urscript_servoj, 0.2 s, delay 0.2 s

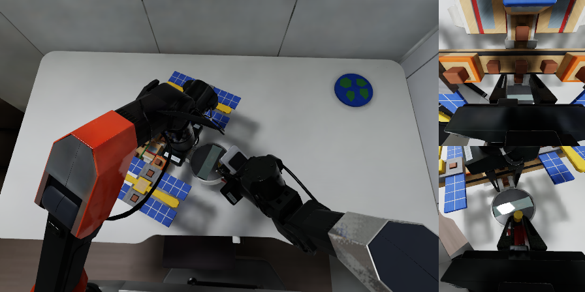R joints 43 117 -47 -37 3 -5, 320 24 106, 49 60 -63, 78 -62 2, 16. L joints -31 135 -109 60 3 -97, 362 120 74, 0 2 -100, 92 -39 -1, 38. Camera 178 23 690, 32 2 -95, 8 -100 0
servoj([0.7500, 2.0408, -0.8216, -0.6381, 0.0455, -0.0942]) # right
rq_move(212) # right
servoj([-0.5352, 2.3606, -1.8962, 1.0407, 0.0455, -1.6873]) # left
rq_move(152) # left

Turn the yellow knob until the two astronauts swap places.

servoj([0.6379, 2.0767, -0.9343, -0.5328, 0.2836, -0.2630]) # right
rq_move(231) # right
servoj([-0.5327, 2.3593, -1.8920, 1.0344, 0.0457, -1.6824]) # left
rq_move(254) # left
